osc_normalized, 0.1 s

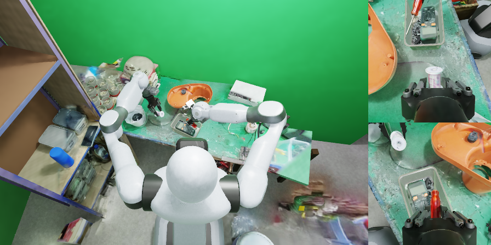R 534 -12 109, 33 15 -93, 65 -75 12, 23. L 611 202 97, -15 -28 -95, -88 48 0, 39. Camera -199 14 1310, 52 1 -85, 1 -100 -1

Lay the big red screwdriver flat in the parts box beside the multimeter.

[0.015, -0.006, 0.005, -0.019, 0.003, 0.110, 1.00, 0.000, 0.000, 0.000, 0.000, 0.000, 0.000, 1.00]
